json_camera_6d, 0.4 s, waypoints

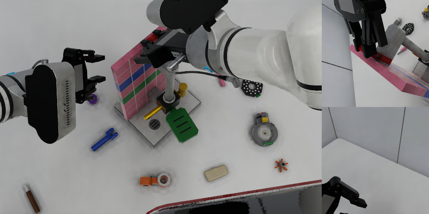R -11 -107 618, -49 -21 85, 72 -65 25, 19. L -111 -65 662, 49 -28 83, -2 94 33, 30. Camera 831, 0 -36 -93
{"right": {"position": [-0.011, -0.107, 0.618], "rotation": [-0.495, -0.731, -0.470, 0.717, -0.649, 0.253], "gripper": 0.019}, "left": {"position": [-0.111, -0.065, 0.662], "rotation": [0.873, 0.178, -0.455, -0.018, 0.942, 0.335], "gripper": 0.030}}

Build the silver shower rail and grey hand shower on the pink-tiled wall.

{"right": {"position": [-0.011, -0.105, 0.621], "rotation": [-0.494, -0.732, -0.469, 0.718, -0.648, 0.255], "gripper": 0.000}, "left": {"position": [-0.111, -0.065, 0.662], "rotation": [0.873, 0.178, -0.453, -0.018, 0.942, 0.334], "gripper": 0.031}}
